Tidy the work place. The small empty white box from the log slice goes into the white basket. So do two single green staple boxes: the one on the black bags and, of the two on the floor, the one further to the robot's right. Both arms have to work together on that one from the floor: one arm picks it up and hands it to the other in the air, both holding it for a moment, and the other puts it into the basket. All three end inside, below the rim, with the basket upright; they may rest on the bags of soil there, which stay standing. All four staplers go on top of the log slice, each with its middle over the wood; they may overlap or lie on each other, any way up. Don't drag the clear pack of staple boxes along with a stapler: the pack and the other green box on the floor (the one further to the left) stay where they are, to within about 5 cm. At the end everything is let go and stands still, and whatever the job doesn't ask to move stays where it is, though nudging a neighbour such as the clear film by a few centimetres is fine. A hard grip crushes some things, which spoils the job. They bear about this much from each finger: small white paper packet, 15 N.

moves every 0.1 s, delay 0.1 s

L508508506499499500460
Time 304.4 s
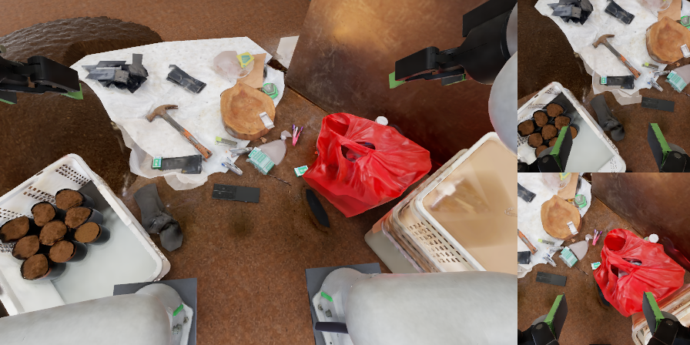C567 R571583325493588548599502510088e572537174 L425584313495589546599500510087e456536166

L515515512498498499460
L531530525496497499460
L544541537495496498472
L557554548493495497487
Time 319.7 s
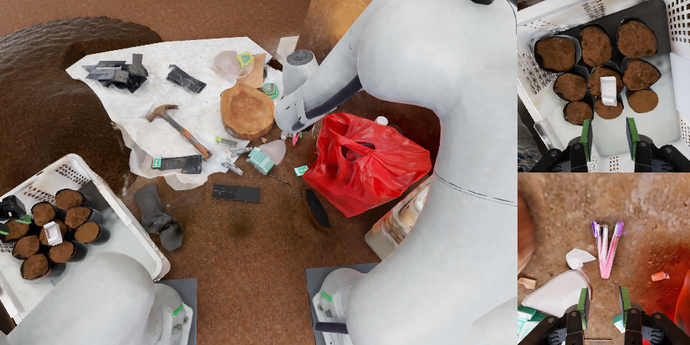C567 R545705372514599497598485484039e560551305 L359664277500600500587500550043e426514238

hold
hold
L499502500
L499502501
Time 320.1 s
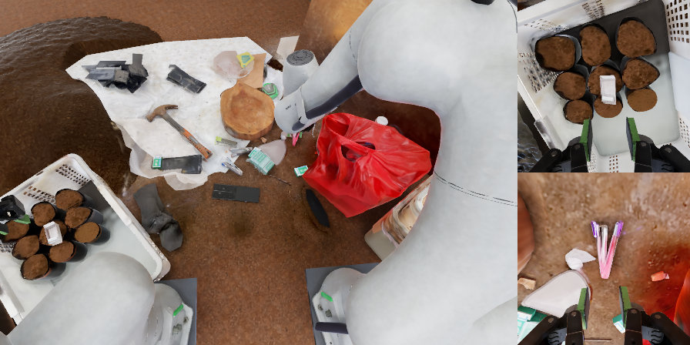C567 R545706372514599497598485484039e560551306 L360664277500600500587500550043e427513238

L499502501
L499502501
L499502501
L499502501
L499502501
L499502501
L499502500
L499502500
L499502500
R501510500 L507503510500502500507
R502519500 L515504520500504500507
R504531501 L531506539500506500506
R506541502 L544507554500508500500
R507542505 L556509567500510500500
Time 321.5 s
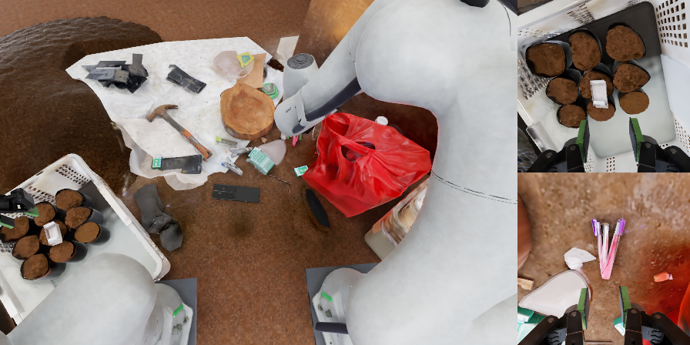C567 R546709371513599497598486484039e560553307 L365664284500600500589500546050e428513239

R506540508 L562510574500512501500
R505530511 L563516576501513501500
R503522511 L561522578501513501500
R502513511 L557535576501513500500
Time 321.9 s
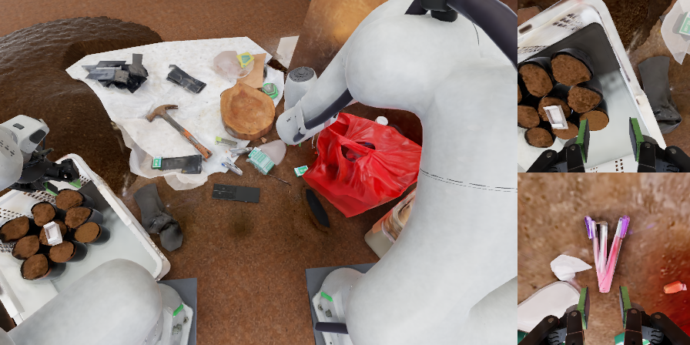C567 R547719370512599496598487483039e560560310 L387667308500600500594500533050e430515248

R502508511502498498500 L553546576501513500500
R502505510502498498500 L548562573501512499500
R502505509501499498500 L545573570500512499500
R503505508501499497500 L541578565500511498500
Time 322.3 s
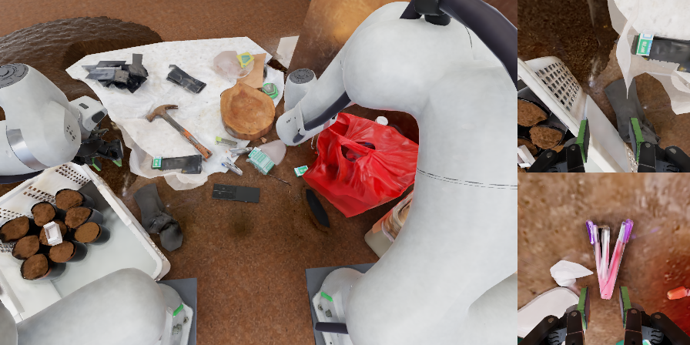C567 R547720370512599497598488483039e560561311 L403676325499600500598501521050e428521261

R503505508501499497500 L537578561500511499500
R502505507501499497462 L527568552501509499500
R501506505500499498462 L520556544501507500500
R500504502500499498463 L508535531501504501500
